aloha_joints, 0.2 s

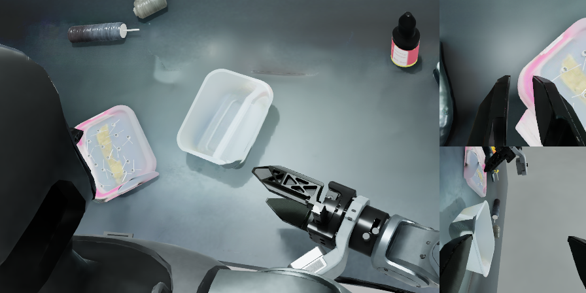R joints -1 -65 30 -10 -65 -35 -41, 159 -83 117, 35 94 -5, 11 1 99, 81. L joints -2 55 4 -17 -53 52 2, 257 244 15, 60 -13 -79, -21 -98 -1, 19. Camera -17 -195 715, 34 27 -90, 14 -96 -23
[-0.032, 0.956, 0.065, -0.300, -0.919, 0.900, 0.028, 0.23, -0.022, -1.136, 0.527, -0.182, -1.126, -0.611, -0.710, 0.99]

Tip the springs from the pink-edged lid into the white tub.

[-0.035, 0.940, 0.028, -0.266, -0.887, 0.865, 0.011, 0.24, -0.022, -1.136, 0.527, -0.182, -1.126, -0.611, -0.710, 1.00]
